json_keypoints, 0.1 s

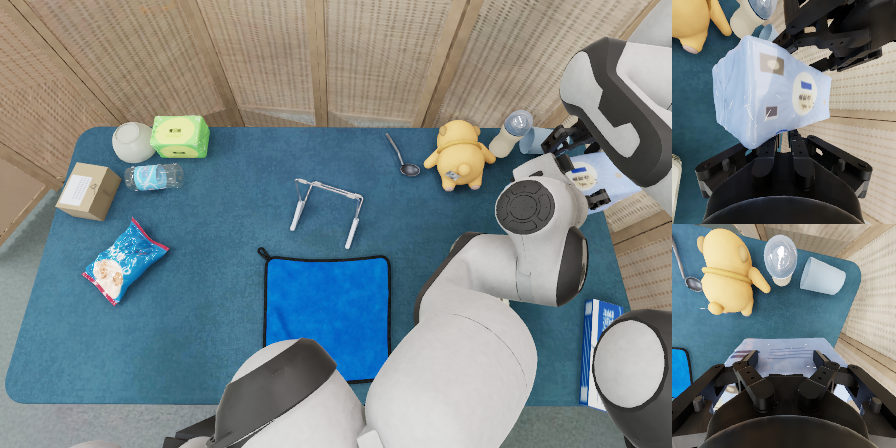R 687 -417 202, -11 -5 -99, 29 -96 1, 85. L 570 -419 202, 35 -64 -68, 20 -66 73, 13. Camera 246 8 849, 35 4 -94, 12 -99 0
{"right": {"points": [700.6, -411.7, 321.3, 672.2, -367.2, 201.5, 702.6, -467.7, 202.9]}, "left": {"points": [528.1, -341.5, 283.5, 573.5, -429.6, 214.0, 567.0, -408.0, 190.0]}}

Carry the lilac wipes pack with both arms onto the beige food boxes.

{"right": {"points": [694.8, -413.7, 323.1, 662.9, -368.8, 204.3, 693.3, -469.3, 204.5]}, "left": {"points": [535.6, -336.5, 293.4, 583.9, -423.7, 224.7, 577.4, -402.3, 200.8]}}
